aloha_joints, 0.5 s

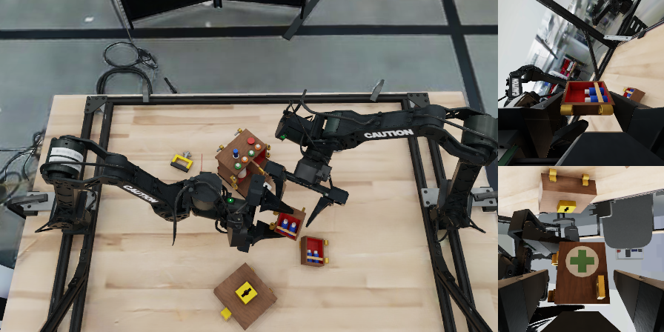R joints -20 105 67 -33 -72 -66, -36 -67 174, -86 41 -30, -44 -89 6, 70. L joints -2 111 45 62 11 63, -50 -49 174, -22 -97 -6, -45 16 -88, 66. Camera -309 19 1022, 42 1 -91, -1 -100 -1
[-0.030, 1.932, 0.793, 1.081, 0.189, 1.096, 0.84, -0.353, 1.838, 1.165, -0.569, -1.254, -1.160, 0.88]

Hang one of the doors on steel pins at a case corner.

[-0.030, 1.932, 0.793, 1.081, 0.189, 1.096, 0.32, -0.330, 1.835, 1.147, -0.497, -1.246, -1.095, 0.89]
